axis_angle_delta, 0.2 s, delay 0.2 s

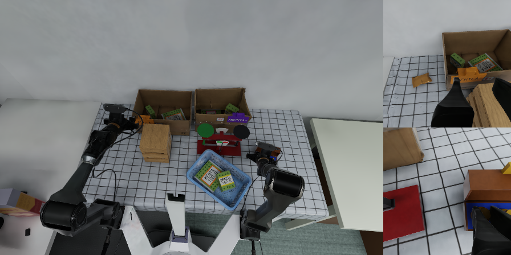R 340 -376 45, 68 -16 -71, -22 -97 1, 16. L 361 267 267, 82 -7 -57, -9 -100 0, 48. Camera -155 -40 1026, 54 3 -84, 7 -100 2

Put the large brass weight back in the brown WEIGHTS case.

right rotation: 0.00 1.00 -0.01 0.5; gripper: 2.9
left position: 0.0 0.0 0.0; rotation: 0.77 0.59 -0.26 0.1; gripper: 4.8
